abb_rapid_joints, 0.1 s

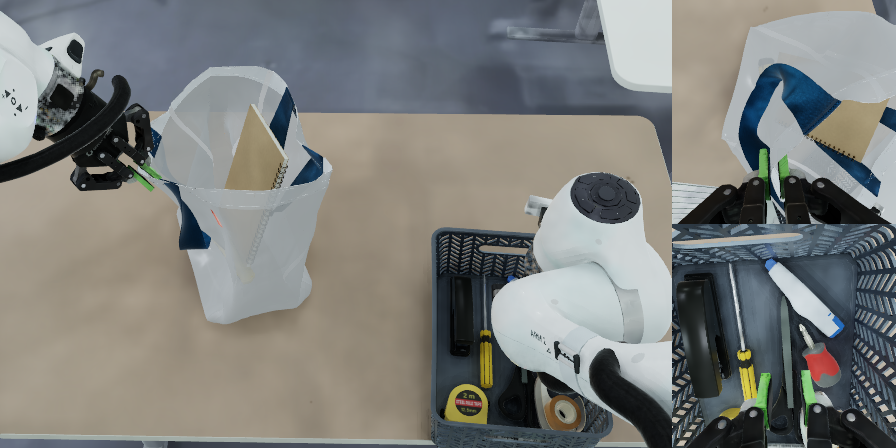R joints 4 -23 13 -154 5 138 19, 398 -295 83, 14 0 -99, -8 -100 -1, 23. L joints -4 -8 -4 -120 -29 120 -39, 535 230 228, 9 -43 -90, 66 -65 38, 7. Camera -97 -26 1045, 56 0 -83, 0 -100 0
T_ROB_R: MoveAbsJ [4.1,-22.9,13.5,-154.1,4.7,137.6,18.6], vmax, fine, tool0;
T_ROB_R: g_MoveTo 23.3;
T_ROB_L: MoveAbsJ [-3.6,-7.6,-4.3,-119.9,-29.2,119.6,-38.9], vmax, fine, tool0;
T_ROB_L: g_MoveTo 7.2;

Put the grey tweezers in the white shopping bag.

T_ROB_R: MoveAbsJ [4.0,-22.9,13.6,-154.1,4.6,137.7,18.7], vmax, fine, tool0;
T_ROB_R: g_MoveTo 23.6;
T_ROB_L: g_MoveTo 0.0;
